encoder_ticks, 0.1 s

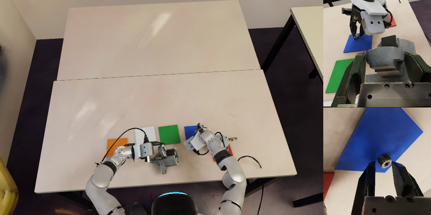R joints -64 -38 57 39 -38 -8 50, 421 -154 23, 50 3 -86, 70 57 43, 22. L joints -75 51 -109 26 -83 -42 -47, 313 21 103, 14 -95 -27, -98 -9 -20, 50. Camera -18 41 1085, 48 -2 -88, -5 -100 0
1319,1618,2695,2492,1621,1960,2612,22,1196,2623,812,2348,1108,1574,1514,50

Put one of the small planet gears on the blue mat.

1314,1618,2695,2495,1614,1963,2612,22,1196,2623,812,2348,1108,1574,1514,30
